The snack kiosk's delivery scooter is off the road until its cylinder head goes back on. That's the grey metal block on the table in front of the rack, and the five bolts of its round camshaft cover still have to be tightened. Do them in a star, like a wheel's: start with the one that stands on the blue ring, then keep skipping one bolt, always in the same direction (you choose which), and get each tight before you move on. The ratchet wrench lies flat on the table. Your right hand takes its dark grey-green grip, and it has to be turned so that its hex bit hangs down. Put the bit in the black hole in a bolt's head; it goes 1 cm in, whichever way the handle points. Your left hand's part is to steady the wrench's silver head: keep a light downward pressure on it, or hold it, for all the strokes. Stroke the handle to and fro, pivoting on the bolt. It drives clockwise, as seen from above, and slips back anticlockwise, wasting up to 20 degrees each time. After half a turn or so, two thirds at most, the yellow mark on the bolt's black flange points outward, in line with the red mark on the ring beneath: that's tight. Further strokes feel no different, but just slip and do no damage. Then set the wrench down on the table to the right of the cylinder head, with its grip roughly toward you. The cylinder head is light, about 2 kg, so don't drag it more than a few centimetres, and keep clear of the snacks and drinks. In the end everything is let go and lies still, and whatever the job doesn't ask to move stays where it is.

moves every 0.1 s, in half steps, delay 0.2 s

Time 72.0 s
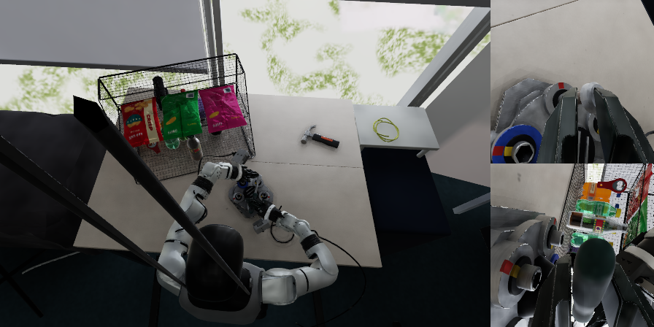C561 R506721336422523558476403506019e565702271 L520718360579558522558443442013e465684314

R470500539502560496490 L497514492
R479502534501552494490 L497514492
R502500500501508494490 L495514492
R523502470501468494490 L495514494
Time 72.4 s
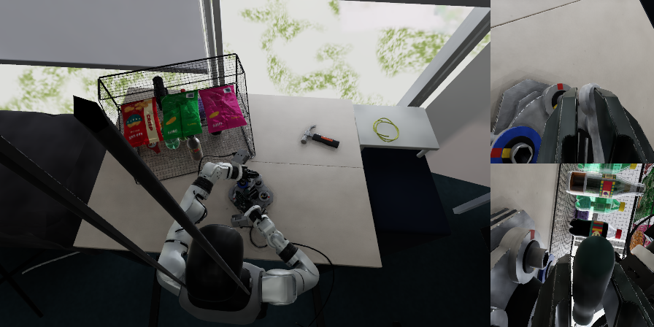C561 R499720343447523582481403516018e556713270 L520718360579557522558442442013e465684314

R541500450502438496490 L495514494
R543494450500430504490e570420493 L495514494
R548496457499428506490 L497512494
R555498465496432504490 L497512494
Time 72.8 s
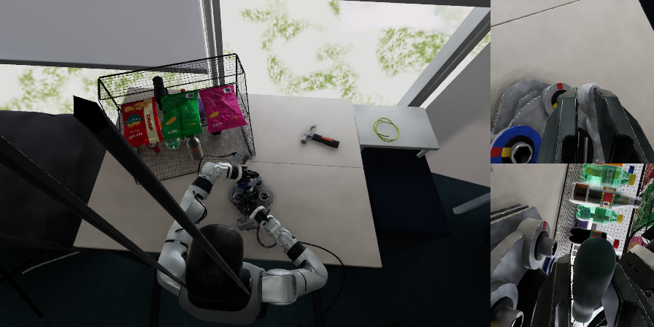C561 R503721339434525571474404510019e562708271 L520718360579557522558442442013e464684314

R550498473496440504490 L497512494
R548502481496450502490 L497512494
R522500494498482502490 L497512494
R498506498498508500490 L497512494
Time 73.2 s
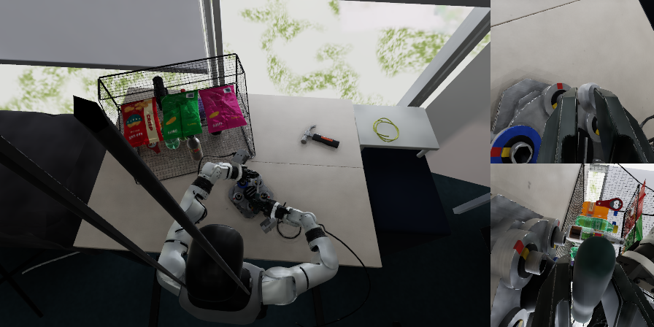C561 R510721333413525542473404501019e566698276 L520718360579557522558442443013e464684314

R473500511502536502490 L497512494
R461502516500548498490 L495512494
R456500526500558498490 L496512496
R455498530498560498490 L496512496
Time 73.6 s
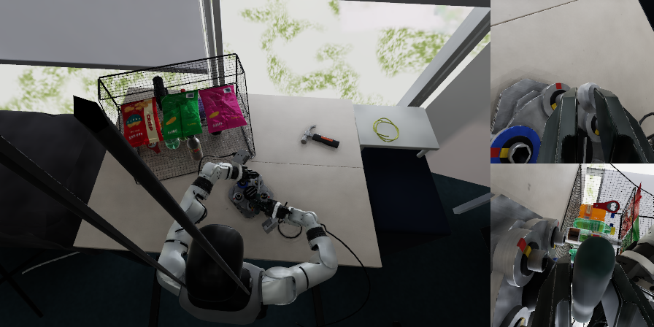C561 R511721333411523540475403500018e566698276 L520718360579557522557442442013e465684314

R455498538500564500490 L496512496
R460498542502568498490 L494512497
R470500541502562496490 L494512497
R481502536501554494490 L494512497
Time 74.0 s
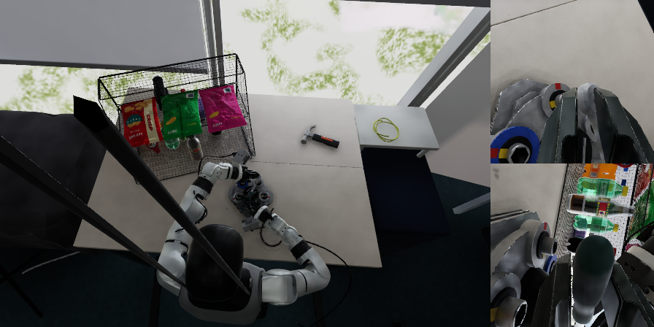C561 R502720339434523571479403511018e561709269 L520718360580557521557442442013e465684314

R502502500501508494490 L494512497
R523502468503468494490 L494514497
R537498448502436496490 L494512499
R548496451498430502490 L496512498
